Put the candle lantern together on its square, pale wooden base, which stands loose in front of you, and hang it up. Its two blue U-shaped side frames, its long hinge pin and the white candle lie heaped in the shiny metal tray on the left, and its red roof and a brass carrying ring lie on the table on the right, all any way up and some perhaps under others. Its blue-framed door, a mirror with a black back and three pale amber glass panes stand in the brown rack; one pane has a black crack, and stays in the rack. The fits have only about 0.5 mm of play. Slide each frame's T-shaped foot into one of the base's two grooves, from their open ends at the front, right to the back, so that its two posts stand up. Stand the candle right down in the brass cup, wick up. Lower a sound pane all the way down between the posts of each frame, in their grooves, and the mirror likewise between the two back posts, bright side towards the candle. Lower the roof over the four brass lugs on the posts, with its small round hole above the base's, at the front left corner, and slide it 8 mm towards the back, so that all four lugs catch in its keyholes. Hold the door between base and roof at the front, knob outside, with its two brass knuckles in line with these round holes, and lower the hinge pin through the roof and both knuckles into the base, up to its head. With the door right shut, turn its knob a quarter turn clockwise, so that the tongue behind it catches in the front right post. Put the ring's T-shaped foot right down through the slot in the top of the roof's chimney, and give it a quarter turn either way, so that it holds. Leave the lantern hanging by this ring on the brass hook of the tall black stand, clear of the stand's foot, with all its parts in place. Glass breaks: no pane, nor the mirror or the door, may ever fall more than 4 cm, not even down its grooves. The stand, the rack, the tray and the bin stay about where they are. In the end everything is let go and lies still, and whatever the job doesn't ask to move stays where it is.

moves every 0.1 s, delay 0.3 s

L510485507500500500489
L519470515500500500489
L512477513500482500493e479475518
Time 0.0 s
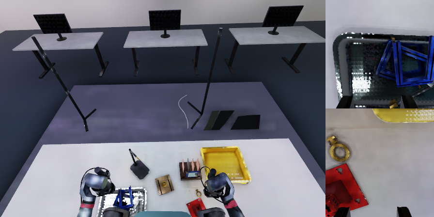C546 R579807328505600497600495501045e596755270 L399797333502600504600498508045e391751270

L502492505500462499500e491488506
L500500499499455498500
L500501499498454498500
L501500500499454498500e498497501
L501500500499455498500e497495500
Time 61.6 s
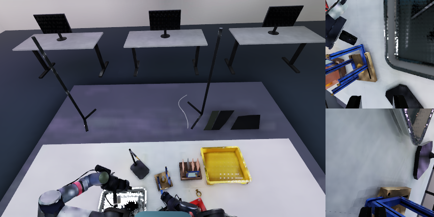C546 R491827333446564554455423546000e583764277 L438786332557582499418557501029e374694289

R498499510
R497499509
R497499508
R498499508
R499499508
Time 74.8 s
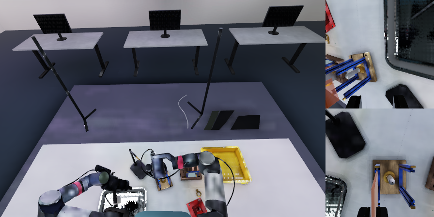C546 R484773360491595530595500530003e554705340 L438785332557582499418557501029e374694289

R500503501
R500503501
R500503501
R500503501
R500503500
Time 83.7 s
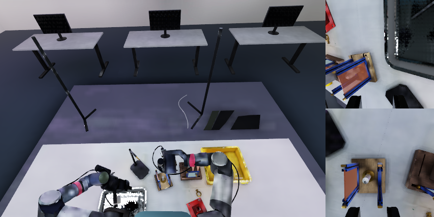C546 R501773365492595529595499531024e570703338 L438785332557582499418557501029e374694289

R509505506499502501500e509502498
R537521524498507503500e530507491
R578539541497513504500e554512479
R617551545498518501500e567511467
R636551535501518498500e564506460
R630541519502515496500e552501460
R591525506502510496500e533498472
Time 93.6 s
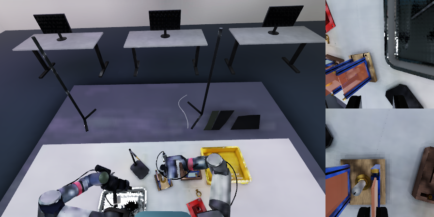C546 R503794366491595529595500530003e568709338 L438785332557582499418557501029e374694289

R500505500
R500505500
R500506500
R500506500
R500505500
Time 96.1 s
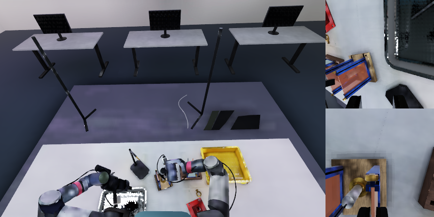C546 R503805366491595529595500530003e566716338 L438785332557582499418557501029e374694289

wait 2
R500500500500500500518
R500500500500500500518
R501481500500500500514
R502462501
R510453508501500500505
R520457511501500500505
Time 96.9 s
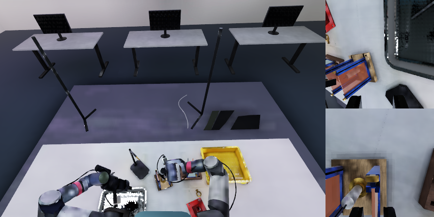C546 R503805366491595528595500530018e566715338 L438785332557582499418557501029e374694289

R515475508
R504490503
R499499499
hold
hold
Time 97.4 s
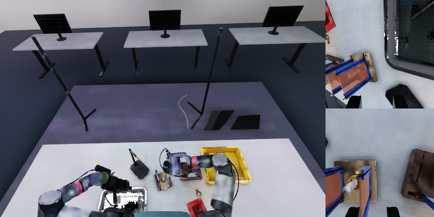C546 R509788369492595529596499529024e573705337 L438785332557582499418557501029e374694289

R510502505498502499500e505499498
R536509518495507498500e515498495
R567515533492515497500e527497490
R586517537492519498500e532497487
R582512532494518500500e529496487
R558507520497513500500e519497490
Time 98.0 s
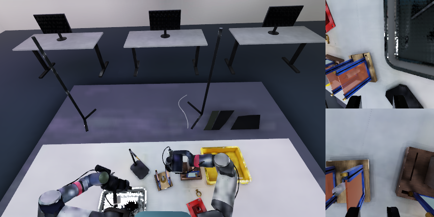C546 R517791373495597524597500524024e576704336 L438785332557582499418557501029e374694289

R525502509499506500500e507499496
R505501501
hold
hold
hold
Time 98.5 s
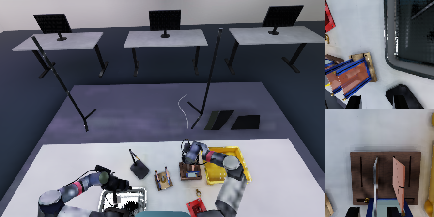C546 R545795383499598518600500503024e586703331 L438785332557582499418557501029e374694289

R500506501
R500512503
R500515502
R500515502
R500515502
R500515502
R500512502500499499500
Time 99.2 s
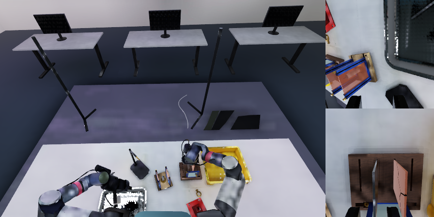C546 R545799384499598518600500503024e585705332 L438785332557582499418557501029e374694289

R500508501
R500506501
R500505501
R500505501
R500503500500500500475
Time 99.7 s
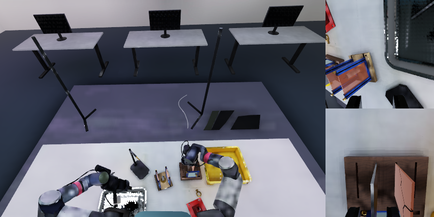C546 R545805385500598518600500503024e583709333 L438785332557582499418557501029e374694289

R500501500500500500475
R500500500500500500488
hold
hold
hold
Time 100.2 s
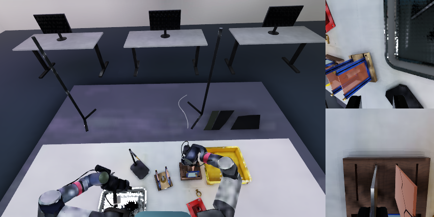C546 R545806386500598518600500503003e582710333 L438785332557582499418557501029e374694289

R499488499
R499477499
R485463498
R472457495
R462453494
R464454493
R463454493
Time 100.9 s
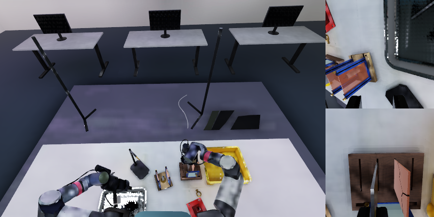C546 R542796384501599517600499503003e583704333 L438785332557582499418557501029e374694289

R463454492
R463455492
R463455492
R463454492
R464454493
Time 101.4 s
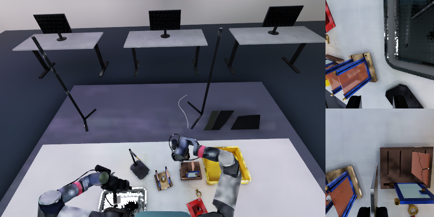C546 R525774380501599517600499502003e576694335 L438785332557582499418557501029e374694289

R478472496501477497498e488499503
R492490499501455493498e498509502
R500502499499450492498
R498500500500449492498
R498499500500449492498
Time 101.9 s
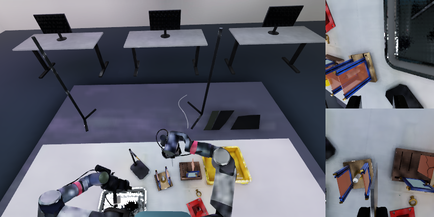C546 R510755377500598518598497518003e567687337 L438785332557582499418557501029e374694289

R499499500501449491498
R499499500501450491498
R498499500500449491498e500509502
R498499500500471495498e500509501
R498500500500494500498
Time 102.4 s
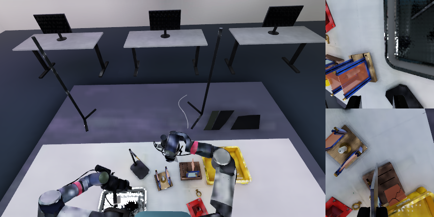C546 R510756377500598518531483594003e568689337 L438785332557582499418557501029e374694289

hold
hold
R495502499499498501498e498502501
R483512496495493503498e490509503
R470523493490488505498e481517506
R462530489488486507498e475523506
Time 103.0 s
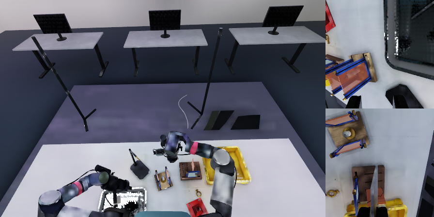C546 R510756377500598517496483598003e568691338 L438785332557582499418557501029e374694289

R461531488489486509498e475524504
R466527488491488508498e478521502
R478517493494493505498e484514501
R490506497497497502498e493506500
R497500500
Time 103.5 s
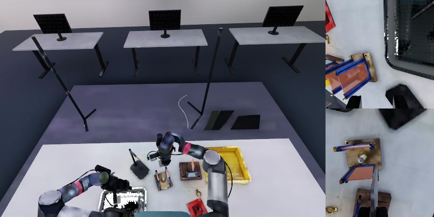C546 R494768373487599500474497597003e558700340 L438785332557582499418557501029e374694289

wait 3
R500501500
R500502500
R500503500
R499503500
R500503500
R500503500
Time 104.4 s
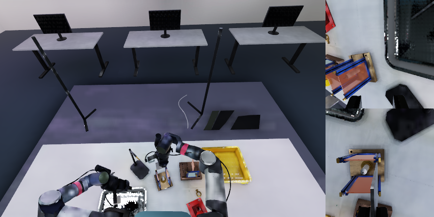C546 R490772372484599495470500595003e555703340 L438785332557582499418557501029e374694289

R501504500
R501504500
R501504500
R500503500
R500504500
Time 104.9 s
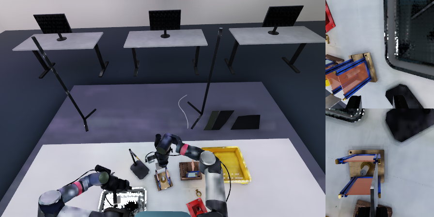C546 R490773372484599495470500595003e555704340 L438785332557582499418557501029e374694289

R500504500
R501503500
hold
hold
hold
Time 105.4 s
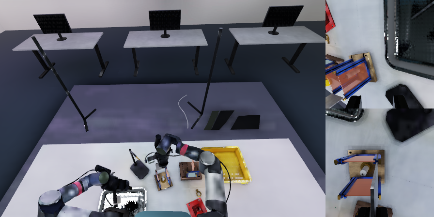C546 R490774372484599495470500595003e555705340 L438785332557582499418557501029e374694289

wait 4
R500502500
R501504501
R501506500
R500506500
R500508500
R500509500
R500510500
R499510500
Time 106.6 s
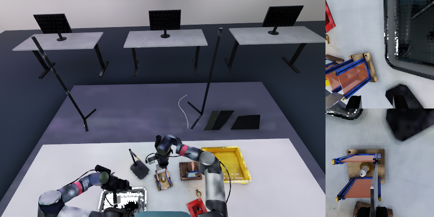C546 R490776372484599495470500595003e555706340 L438786332557582499418557501029e374694289

R500510500
R500510500
R500510500
R500510500
R500510500
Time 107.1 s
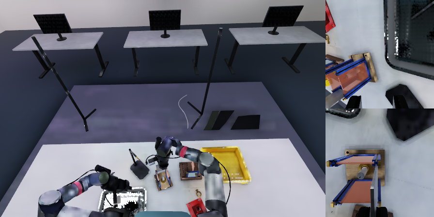C546 R490782372484599495470500595003e554708340 L438786332557582499418557501029e374694289

R500510500
R499510500
R500510500
R500510500
R500510501
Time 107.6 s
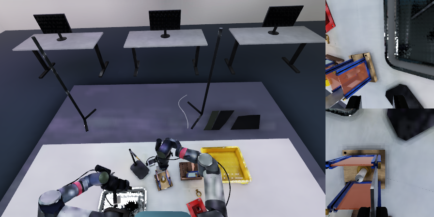C546 R490787372484599495470500595003e553711340 L438786332557582499418557501029e374694289

R499509500
R500509500
R500510501
R500510501
R499510500
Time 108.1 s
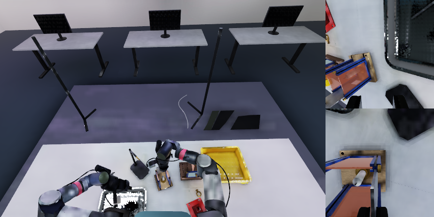C546 R490791372484599495470500595003e552714340 L438786332557582499418557501029e374694289

R500510500
R500510501
R500509501
R499506500
R500505500
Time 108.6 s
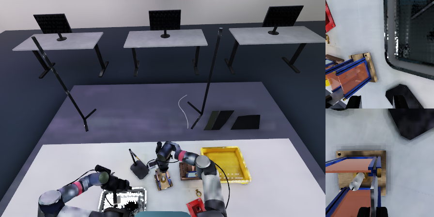C546 R490796372484599495470500595003e551716339 L438786332557582499418557501029e374694289

R500506501
R500506501
R499506500
R500506500
R500505501
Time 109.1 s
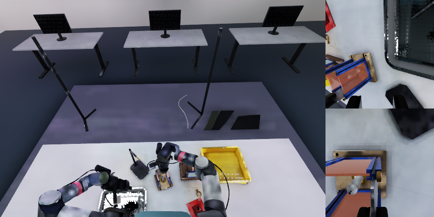C546 R490800372484599495470500595003e551718339 L438786332557582499418557501029e374694289

R500504501
R499504500
R500504500
R500504501
R500503501
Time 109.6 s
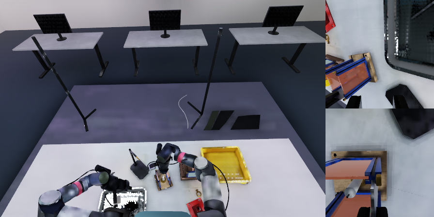C546 R490802372484599495470500595003e550720338 L438786332557582499418557501029e374694289

R499503500
R500502500
R500502501
R500502501
R500502501
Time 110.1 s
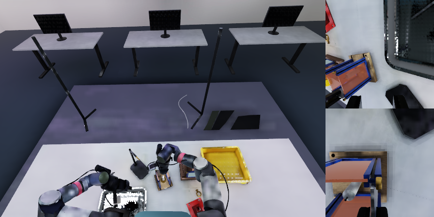C546 R490804372484599495470500595003e549720338 L438786332557582499418557501029e374694289

R500502500
R500503500
R499503500
R499503501
R500502501
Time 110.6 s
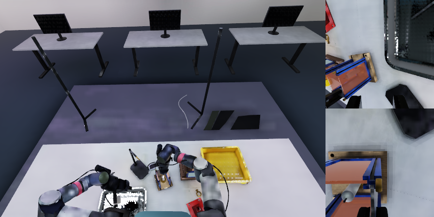C546 R490805372484599495470500595003e549721338 L438786332557582499418557501029e374694289

R500502501
R500502500
hold
hold
hold
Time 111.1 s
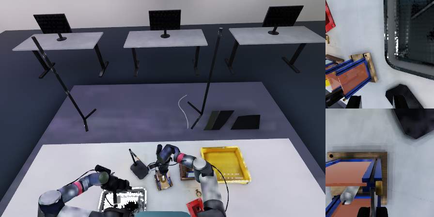C546 R490806372484599495470500595003e549722338 L438786332557582499418557501029e374694289

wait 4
R500501500500500499518
R500500500500500500518
R501481499500500500514
R501461499
R507453494500500501511
R515457487500500501510
R522461483500500500521
R521461482501499500516
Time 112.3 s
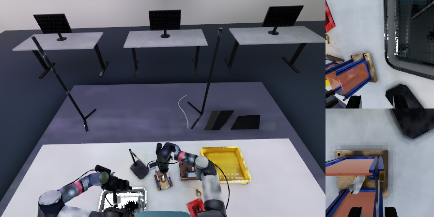C546 R491797371484599494470501595022e552717339 L438786332557582499418557501029e374694289

R512477489501499500509
R503492497
hold
hold
hold
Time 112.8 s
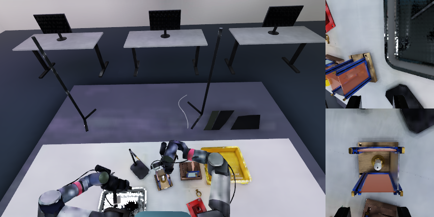C546 R499781364484599495470500595044e566707339 L438786332557582499418557501029e374694289

R502500500500501500500e501501500
R506505498499503499500e504504499
R511511496498507498500e508508498
R517517493498510498500e513512496
R522521490498512498500e519515493
R526524487497515497500e522518491
R528527484497518497500e524519489
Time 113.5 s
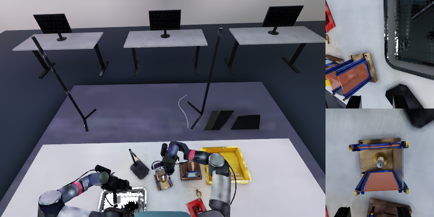C546 R502784362485599495477502597044e568709338 L438786332557582499418557501029e374694289

R532529481497519497500e527520486
R534530477497520497500e529521482
R536529474497522496500e530521479
R536528471498523496500e530519477
R537526469498524496500e530517474
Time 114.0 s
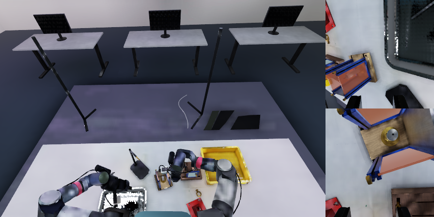C546 R516797355489599494508506599044e580718332 L438786332557582499418557501029e374694289

R536523467498524496500e530515472
R534520466499524496500e528512470
R533516465500524497500e527509469
R531513465500523497500e526506469
R528510466500522497500e523503470
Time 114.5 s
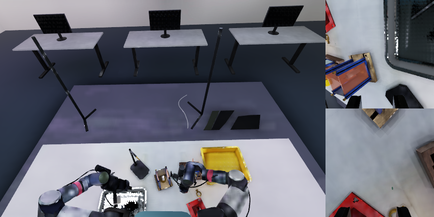C546 R534810340494600496550507586044e595727319 L438786332557582499418557501029e374694289

R525507467500520497500e520501472
R523504469500519498500e518499473
R520501472501517498500e516497475
R516499476501515498500e513496479
R513499479500513499500e510496483
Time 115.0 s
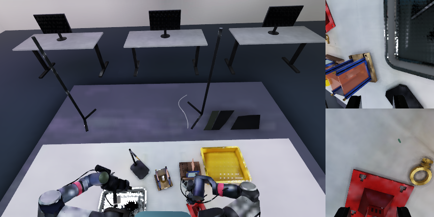C546 R547816324498600498579503562044e606729306 L438786332557582499418557501029e374694289

R510498484500510499500e508496486
R507498488501507499500e506497490
R504499493501504500500e503498494
R503500497e502498497
hold
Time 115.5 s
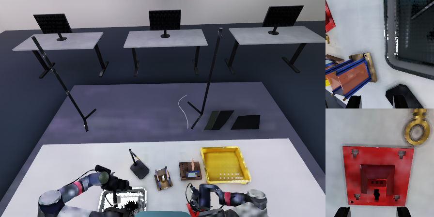C546 R555815312500600500592500538044e612727295 L438786332557582499418557501029e374694289

hold
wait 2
R500506500
R500512500
R500516499
R500516499
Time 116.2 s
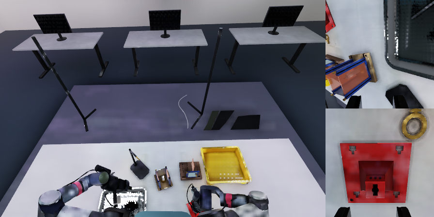C546 R555815311500600501593500536044e613727294 L438786332557582499418557501029e374694289

R500515499
R500515499
R499516499499500500500
R500511499
R500508499
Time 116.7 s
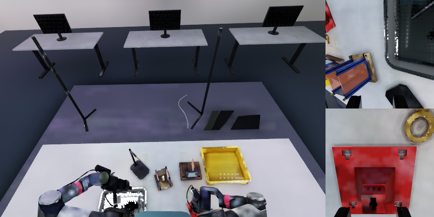C546 R556822311500600501593500536044e611731293 L438786332557582499418557501029e374694289

R500508499
R500507498
R500506499
R500504499499500499460
R499502499499500499460
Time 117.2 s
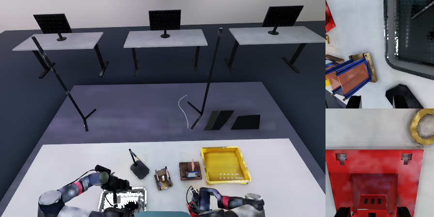C546 R555827311500600500593500536044e610733293 L438786332557582499418557501029e374694289

R499501500500500500469
R500501500500500500473
R501500499500500500473
R500500499500500500473
R499488501
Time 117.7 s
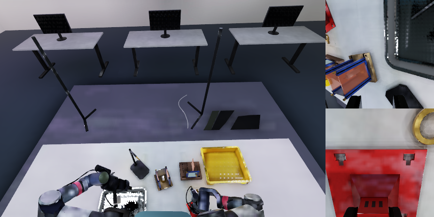C546 R555828311500600500593500536028e609734293 L438786332557582499418557501029e374694289

R498476502
R486464512
R476458519
R469456524
R469456524
R469456523
R469455523
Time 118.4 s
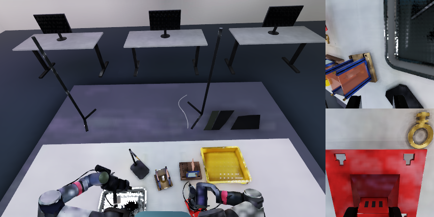C546 R551816314501600498594499535028e609731297 L438786332557582499418557501029e374694289

R469455523
R469455524
R470456524e473474538
R470456523e473466537
R483473515
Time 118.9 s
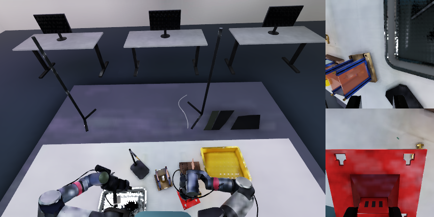C546 R535792325501600498594500535028e598729314 L438786332557582499418557501029e374694289

R494491506
hold
hold
hold
R497500501e497500502
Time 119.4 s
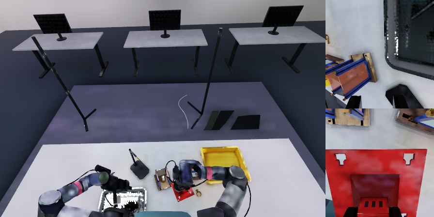C546 R527779332500600500593500536028e590721326 L438786332557582499418557501029e374694289

R488503504498500501490e491499506
R477507508496500502490e482497512
R468510513496500502490e473494517
R463512518497501501490e466491519
R461513521e462488519
R462513525500501500490e459486517
R466512528501502499490e459484514
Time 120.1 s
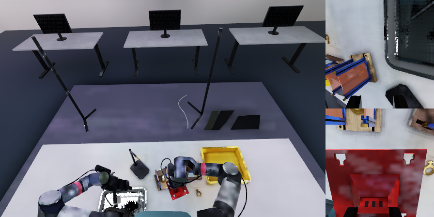C546 R516782337498600494594504535028e581719331 L438786332557582499418557501029e374694289

R471509530504502498490e461483511
R475506528505502498490e466484508
R482504523505502499490e473487505
R490502515504501499490e484492502
R496500506e493497501
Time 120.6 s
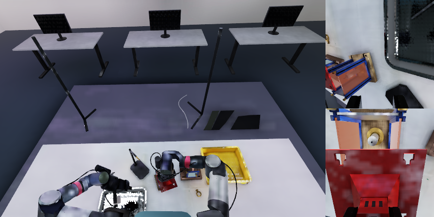C546 R501788349499600495595503532028e564713339 L438786332557582499418557501029e374694289

R498499501
hold
hold
hold
R499500503
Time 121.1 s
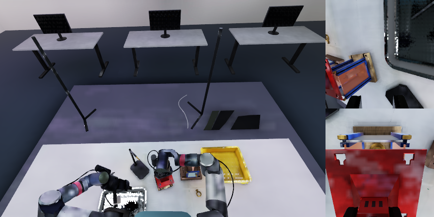C546 R496789355500600500595500531028e556710340 L438786332557582499418557501029e374694289

R498500505
R498499505
R498499504
R498499504
R497499503
R497499503
R498499502
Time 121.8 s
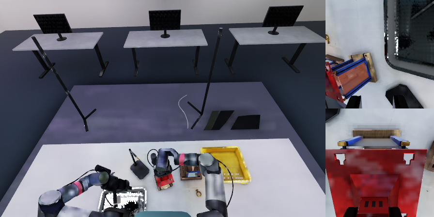C546 R495789357500600501595499530028e555710340 L438786332557582499418557501029e374694289

R499499502
R499499502
R498499502
R498499502
R498499502499500500490
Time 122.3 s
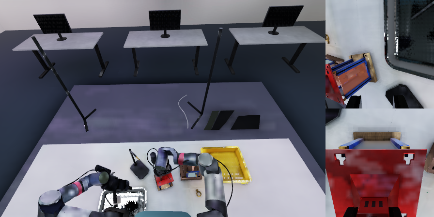C546 R495789359500600501595499530028e554710340 L438786332557582499418557501029e374694289

R499499503
R498499502
R499500501
R499501500
R499502501
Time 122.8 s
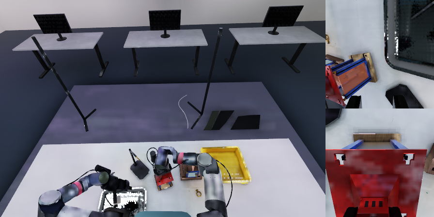C546 R495789360501600500595499530028e553710340 L438786332557582499418557501029e374694289

R499503501
R499503501
R499502500
hold
hold
